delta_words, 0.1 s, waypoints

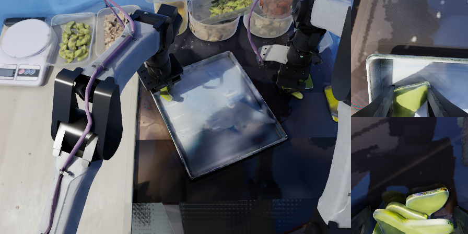R 272 691 470, 0 100 -1, 32 1 95, 81. L -66 688 450, 2 100 5, 89 -4 46, 30. Camera 688, -4 88 46, 100 5 0

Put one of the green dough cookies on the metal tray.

R right 0 tipaway 0 L right 3 up 2 away 4 tipaway 2 tipright 1 close 10
